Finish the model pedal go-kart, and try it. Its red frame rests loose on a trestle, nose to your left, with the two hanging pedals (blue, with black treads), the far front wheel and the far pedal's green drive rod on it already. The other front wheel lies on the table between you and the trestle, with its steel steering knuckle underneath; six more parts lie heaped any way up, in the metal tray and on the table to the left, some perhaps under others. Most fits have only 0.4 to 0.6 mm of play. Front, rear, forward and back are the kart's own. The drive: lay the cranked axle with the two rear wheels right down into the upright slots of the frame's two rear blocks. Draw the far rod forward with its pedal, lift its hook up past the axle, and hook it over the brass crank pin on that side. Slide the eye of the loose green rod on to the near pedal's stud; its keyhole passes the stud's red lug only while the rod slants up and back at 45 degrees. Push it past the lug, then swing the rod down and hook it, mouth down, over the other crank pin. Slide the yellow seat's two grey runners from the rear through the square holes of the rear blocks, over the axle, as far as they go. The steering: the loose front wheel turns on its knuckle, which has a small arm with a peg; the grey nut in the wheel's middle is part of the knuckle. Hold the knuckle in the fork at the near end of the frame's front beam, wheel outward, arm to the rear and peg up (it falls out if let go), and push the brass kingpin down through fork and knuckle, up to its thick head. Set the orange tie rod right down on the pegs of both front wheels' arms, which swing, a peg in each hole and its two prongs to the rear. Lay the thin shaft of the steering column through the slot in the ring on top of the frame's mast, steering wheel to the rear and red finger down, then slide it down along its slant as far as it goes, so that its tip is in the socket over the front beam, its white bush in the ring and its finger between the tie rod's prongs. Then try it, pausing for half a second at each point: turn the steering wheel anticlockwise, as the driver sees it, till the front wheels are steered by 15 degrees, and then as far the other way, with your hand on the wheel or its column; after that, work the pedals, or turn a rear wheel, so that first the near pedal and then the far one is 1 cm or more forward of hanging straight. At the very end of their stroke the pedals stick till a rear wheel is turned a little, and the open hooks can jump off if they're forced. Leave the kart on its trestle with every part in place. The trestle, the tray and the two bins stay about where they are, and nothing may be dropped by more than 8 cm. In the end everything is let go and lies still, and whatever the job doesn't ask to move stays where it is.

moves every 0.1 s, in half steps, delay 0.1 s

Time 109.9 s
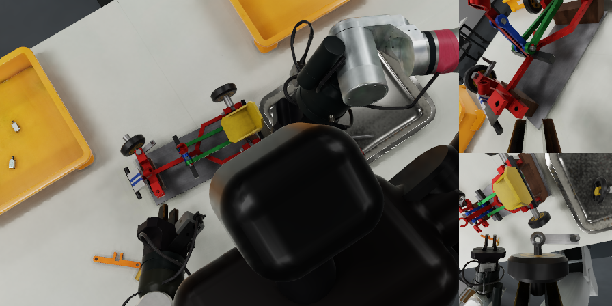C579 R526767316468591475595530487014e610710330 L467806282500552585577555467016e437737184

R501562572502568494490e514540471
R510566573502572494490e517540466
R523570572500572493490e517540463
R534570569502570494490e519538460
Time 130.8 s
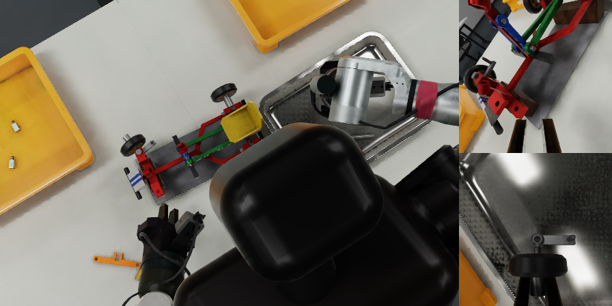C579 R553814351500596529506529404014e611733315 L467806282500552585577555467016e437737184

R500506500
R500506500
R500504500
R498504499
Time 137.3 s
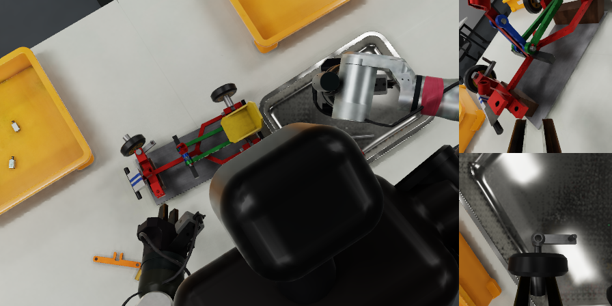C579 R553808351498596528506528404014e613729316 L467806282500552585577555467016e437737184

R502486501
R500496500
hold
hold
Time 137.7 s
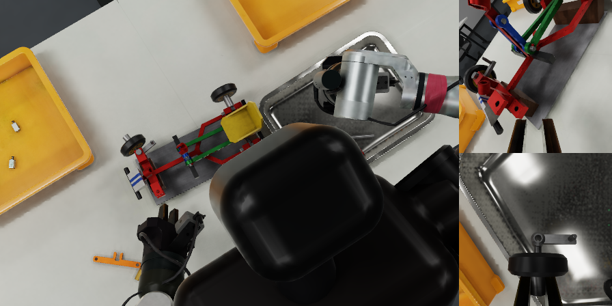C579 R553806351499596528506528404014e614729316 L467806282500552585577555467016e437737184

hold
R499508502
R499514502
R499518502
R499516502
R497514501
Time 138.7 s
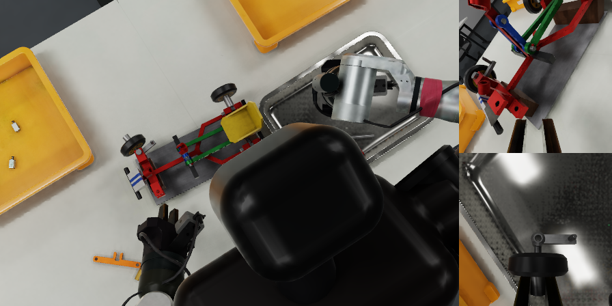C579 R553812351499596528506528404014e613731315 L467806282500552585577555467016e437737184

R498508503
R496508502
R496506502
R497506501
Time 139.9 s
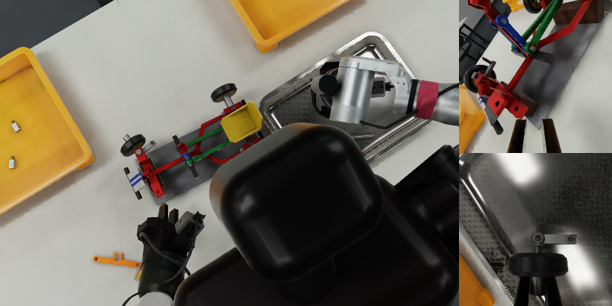C579 R553815351499596528506528404014e612733314 L467806282500552585577555467016e437737184

R497504501
R497506501
R499506502
hold
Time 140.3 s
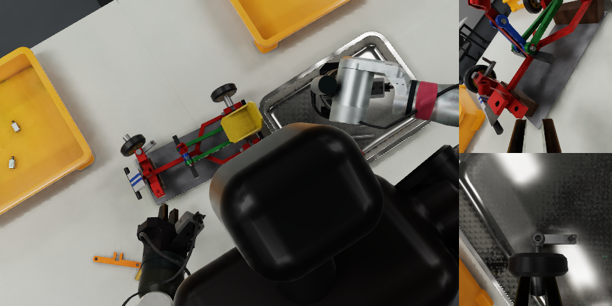C579 R553816351499596528506528404014e611733314 L467806282500552585577555467016e437737184

hold
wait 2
R497500501500498500514
R497500501500498500513
R500500500500500500511
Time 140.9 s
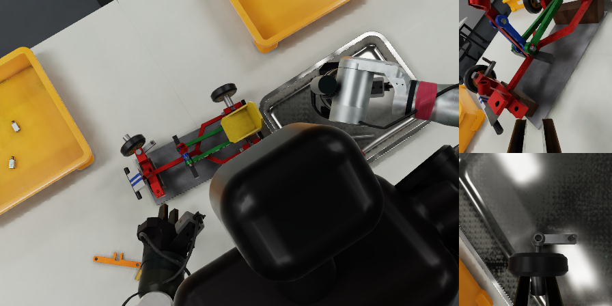C579 R553816351498596528507528404024e611733314 L467806282500552585577555467016e437737184

hold
hold
hold
R500488496
R500476493
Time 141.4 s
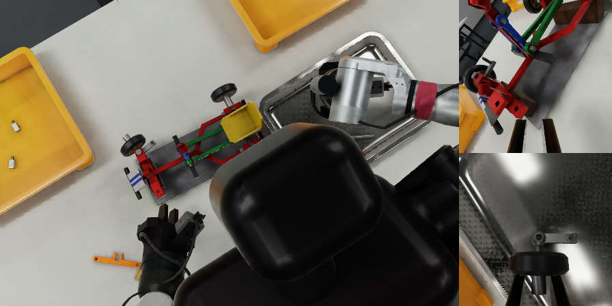C579 R553816351499596528507528404026e611732315 L467806282500552585577555467016e437737184

R500470493
R503472492
R503472492
R503472492
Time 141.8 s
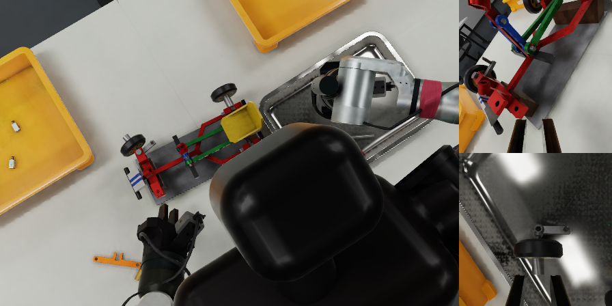C579 R553810349498596528507528404026e613730315 L467806282500552585577555467016e437737184

R502474494
R502486497
R501496498
hold
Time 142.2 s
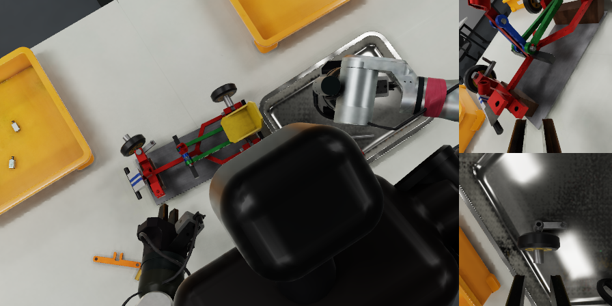C579 R553807349498596528507528404026e614729316 L467806282500552585577555467016e437737184

hold
R500498504504502498500e497502501
R499494521514510497500e491506503
R490486541528518501500e483510508
R481474555538524503500e476514511
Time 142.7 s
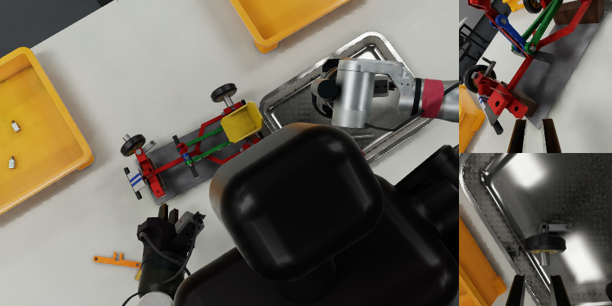C579 R553805353502592538500538408026e612730316 L467806282500552585577555467016e437737184

R474462562545528508500e470516514
R465450561548526514500e467516514
R465448554544522517500e471512512
R468454539535518516500e474510511
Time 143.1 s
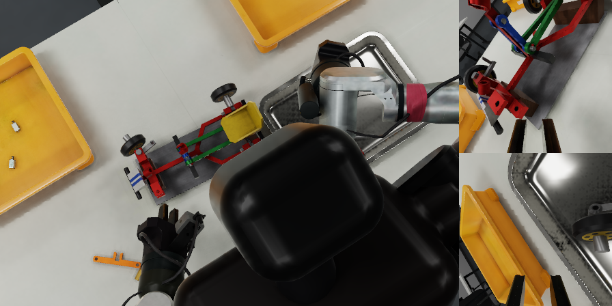C579 R547796365505575566478565427026e607733319 L467806282500552585577555467016e437737184

R478468524523510512500e483506508
R489486510508502505500e493502503
R496496502
hold
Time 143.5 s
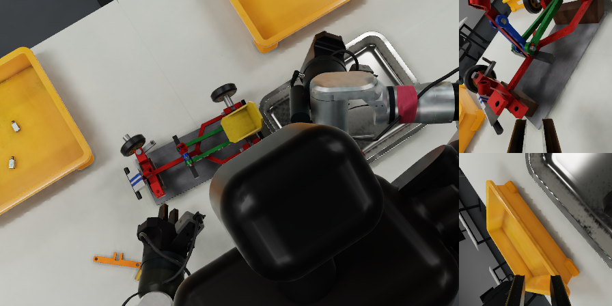C579 R545792368505569572472570435026e605734320 L467806282500552585577555467016e437737184

hold
hold
R509524472500504500500e500510488
R532574411499508502500e508528462
R551610355495510504500e518538440
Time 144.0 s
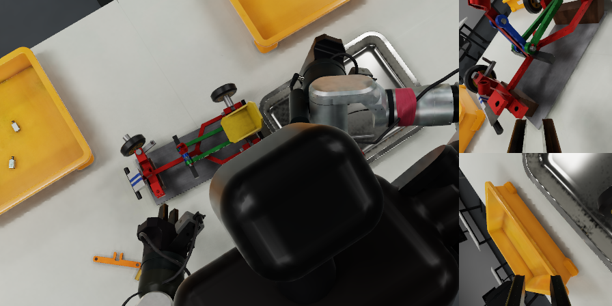C579 R546798362505568573468571437026e605736317 L467806282500552585577555467016e437737184

R545590365493506503500e516530446
R522540433e507514474
R507508485
hold
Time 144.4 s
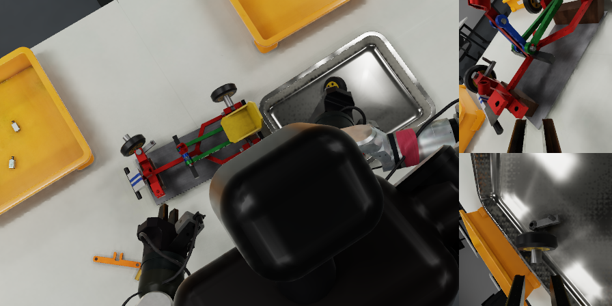C579 R552809345506570571465568435026e607740310 L467806282500552585577555467016e437737184

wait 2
R503510509
R506518516
R506520520
R502516518
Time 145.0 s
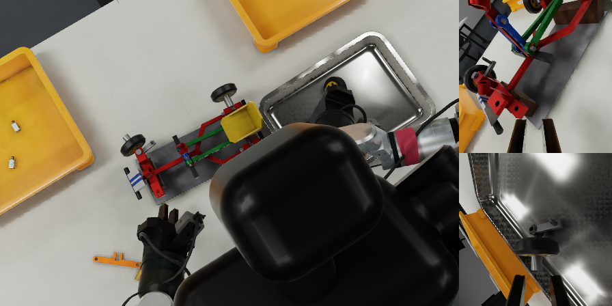C579 R553812347506570571466568435026e607740310 L467806282500552585577555467016e437737184

R501516520
R501518520
R501516517
R498510511
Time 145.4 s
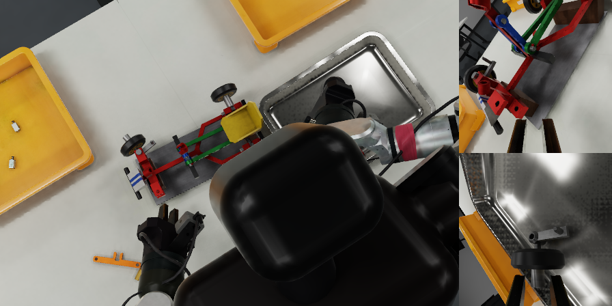C579 R554815351507570571466568436026e606740311 L467806282500552585577555467016e437737184

R497506508
R497504505499500502474
R499502502499500502474
R499500502499500502487
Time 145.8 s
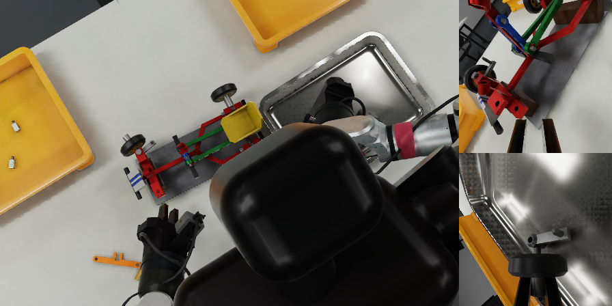C579 R553816352506570571465568435014e606740311 L467806282500552585577555467016e437737184

R500500500500500500487
R500500500500500500487
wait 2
R498488499
R498476499
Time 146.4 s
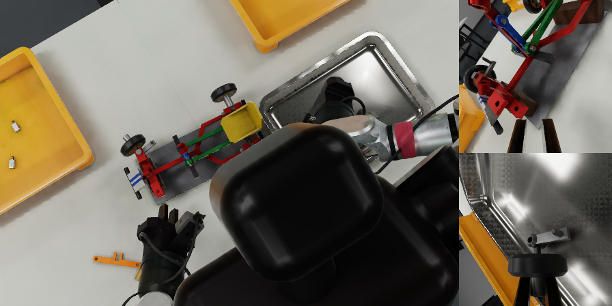C579 R553815352506571571465568435014e606739311 L467806282500552585577555467016e437737184

R500476500
R502476501
R503474499
R502470501
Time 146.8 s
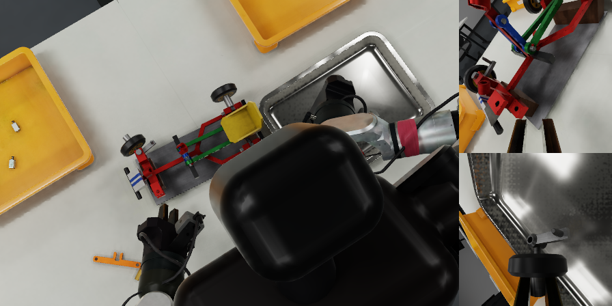C579 R553810352506570571465568435014e607738313 L467806282500552585577555467016e437737184

R502470501
R502476501
R502488501
hold
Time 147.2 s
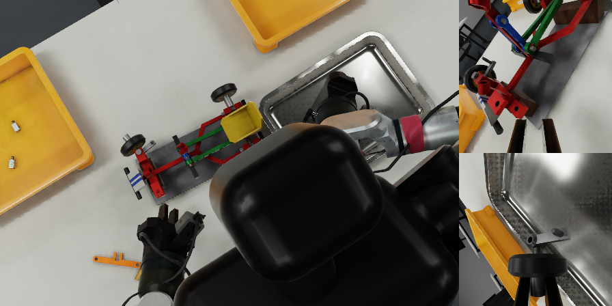C579 R553806352506570571465568435014e608736314 L467806282500552585577555467016e437737184

hold
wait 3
L501484503e489492502
L501454503e468476508
L500448500e462470511
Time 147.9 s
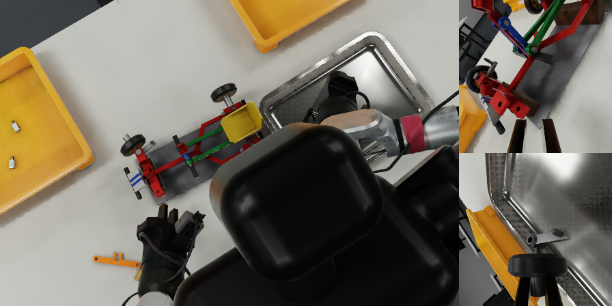C579 R553806352506570571465568435014e608736314 L467802283499553585577554467016e435735185

L501472498e478482507
L501494498
hold
hold
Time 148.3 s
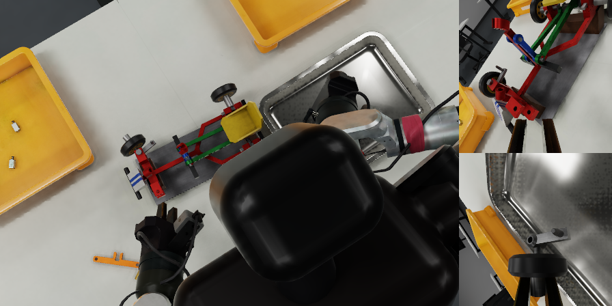C579 R553806352506570571465568435014e608736314 L467798282499552585577555467016e430731186

hold
L471496505500492500500e491494503
L400486514497470501500e472476513
L326464523497446501500e453458524
L292442523501434503500e445444529
L315432514504440505500e453446529
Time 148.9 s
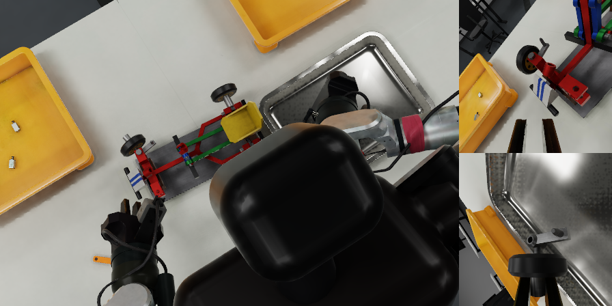C579 R553806352506570571465568435014e608736314 L437793285471555579584553494016e425726189

L380446505505460503500e469460518
L452474505503484502500e487482508
L491494503
hold
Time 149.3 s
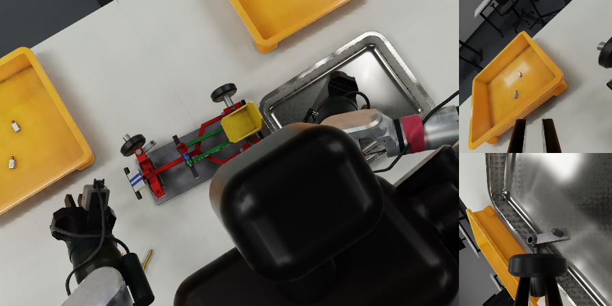C579 R553806352506570571465568435014e609736314 L422786286457552574583555509016e420720192

hold
hold
R500488500
R500476500
R499470502
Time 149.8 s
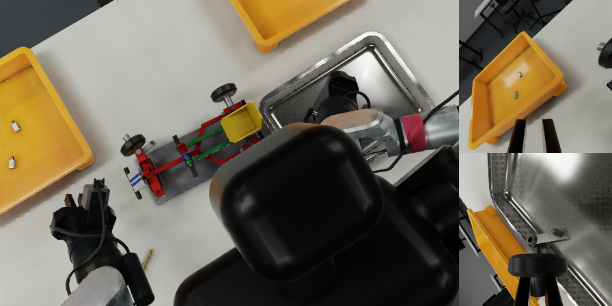C579 R553803352506571571465568435014e609735314 L422786286457552574583555509016e420720192

R500472500
R500472500
R499470502
R499474502
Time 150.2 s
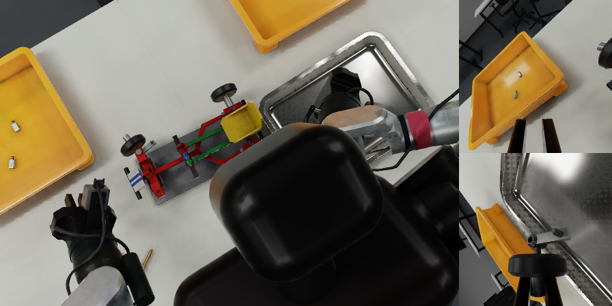C579 R553797351506571570465568435014e610733315 L422786286457552574583555509016e420720192

R499486502
R499496502
hold
hold
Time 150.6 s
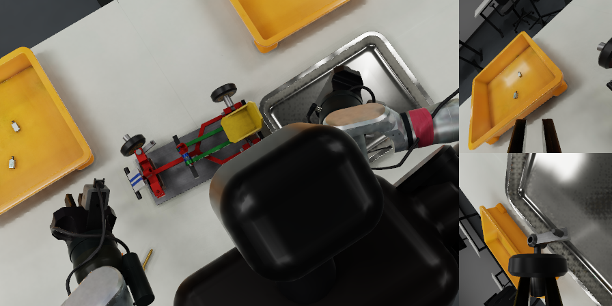C579 R553796352506571571465568435014e610732316 L422786286457552574583555509016e420720192

hold
R488496500500496500490e496502502
R466490497501484498490e488502511
R433482493502466494490e477502521
R404472486505450492490e464500529
R384462480509440489490e454498537
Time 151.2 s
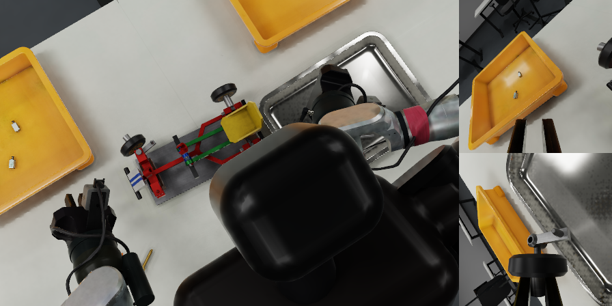C579 R542792350494569572484570431014e606732320 L422786286457552574583555509016e420720192

R378456471511432486490e450494541
R377448466517428485490e447490542
R386446459521428483490e444486542
R397446457524432482490e444484538
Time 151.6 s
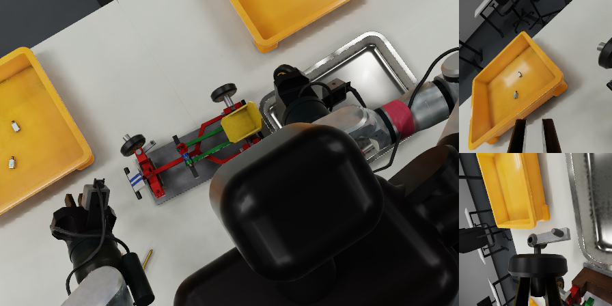C579 R518783343467564569527577442014e597730328 L422786286457552574583555509016e420720192

R411450457524440485490e449482534
R429458459524450489490e455482528
R450468467520460491490e467484522
R470480480512476493490e482490512
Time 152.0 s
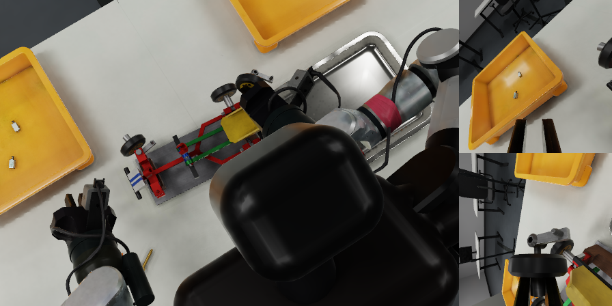C579 R504775336448558563552580470014e588727333 L422786286457552574583555509016e420720192

R488490492504492498490e492496505
R498498496
hold
hold
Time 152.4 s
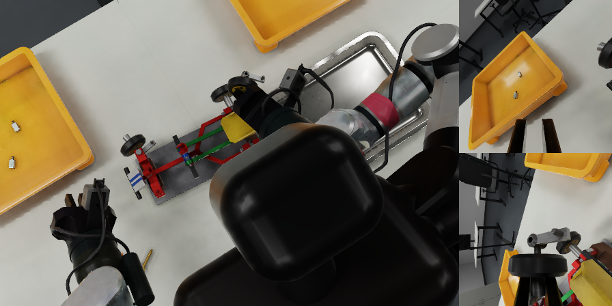C579 R503773335446557562554580473014e585727334 L422786286457552574583555509016e420720192

hold
R486514481502488497490e491506499
R456546431506460487490e468522494
R428582368512428477490e442538486
R424600315518406476490e422546481
R442598296523398479490e418542476
